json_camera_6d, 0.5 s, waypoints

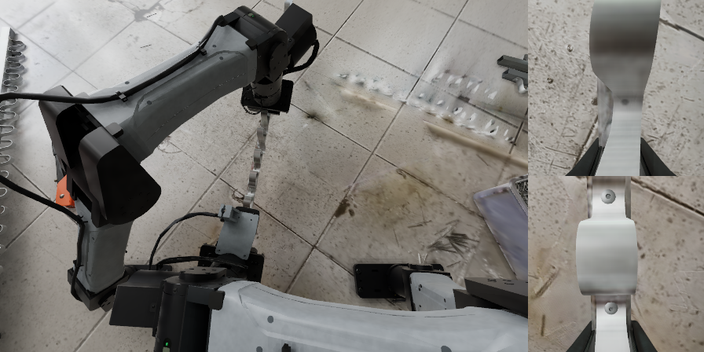R -51 150 424, 4 2 100, 98 17 -5, 19. L 10 -171 531, 4 1 100, 98 17 -4, 19. Camera 547, -1 -30 -95
{"right": {"position": [-0.051, 0.150, 0.424], "rotation": [0.168, -0.986, 0.013, 0.985, 0.167, -0.045], "gripper": 0.019}, "left": {"position": [0.010, -0.171, 0.531], "rotation": [0.170, -0.985, 0.003, 0.985, 0.170, -0.042], "gripper": 0.019}}

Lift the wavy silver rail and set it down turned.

{"right": {"position": [-0.048, 0.172, 0.464], "rotation": [0.305, -0.952, -0.020, 0.945, 0.306, -0.117], "gripper": 0.008}, "left": {"position": [0.064, -0.136, 0.561], "rotation": [0.314, -0.949, -0.029, 0.942, 0.315, -0.117], "gripper": 0.007}}
